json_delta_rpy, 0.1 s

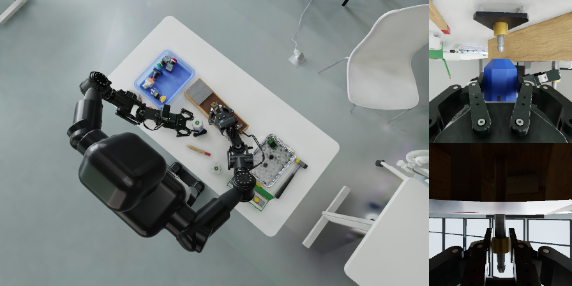R 455 57 100, 40 86 -32, -91 42 0, 22. L 321 51 101, 51 -79 -34, 84 54 -1, 50. Camera 143 -203 1316, 14 11 -98, 65 -76 0

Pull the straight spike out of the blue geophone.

{"right": {"position": {"x": 0.3, "y": 0.4, "z": -3.3}, "grip": 0.00}, "left": {"grip": 0.09}}
